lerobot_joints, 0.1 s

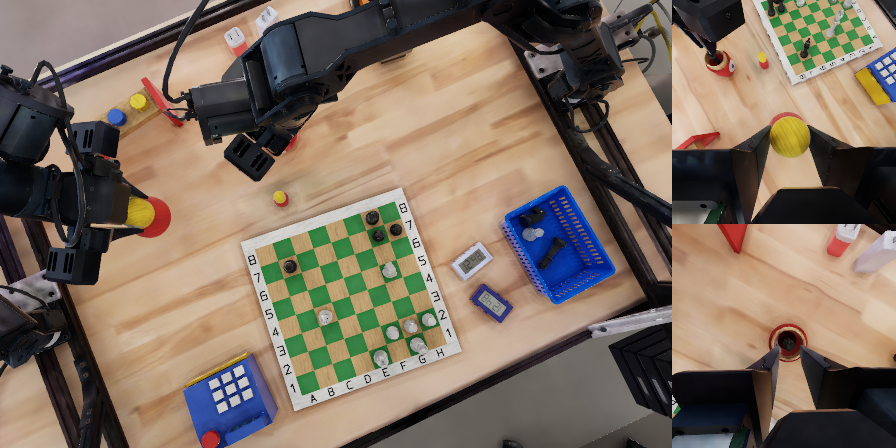R joints -10 130 111 -62 11 50, 120 1 79, 23 13 -96, 47 -88 -1, 23. L joints 30 72 56 -61 21 57, 68 222 146, -21 -36 -91, -87 50 0, 40. Camera -115 16 704, 10 -5 -99, -42 -91 0
{"right_j1.pos": -10.4, "right_j2.pos": 129.6, "right_j3.pos": 110.9, "right_j4.pos": -62.1, "right_j5.pos": 11.3, "right_j6.pos": 50.3, "right_grip.pos": 28, "left_j1.pos": 30.0, "left_j2.pos": 72.3, "left_j3.pos": 56.0, "left_j4.pos": -61.0, "left_j5.pos": 20.8, "left_j6.pos": 57.1, "left_grip.pos": 50}

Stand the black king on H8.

{"right_j1.pos": -10.7, "right_j2.pos": 130.3, "right_j3.pos": 109.9, "right_j4.pos": -60.3, "right_j5.pos": 11.3, "right_j6.pos": 49.9, "right_grip.pos": 28, "left_j1.pos": 30.0, "left_j2.pos": 72.3, "left_j3.pos": 56.1, "left_j4.pos": -61.0, "left_j5.pos": 20.8, "left_j6.pos": 57.1, "left_grip.pos": 33}
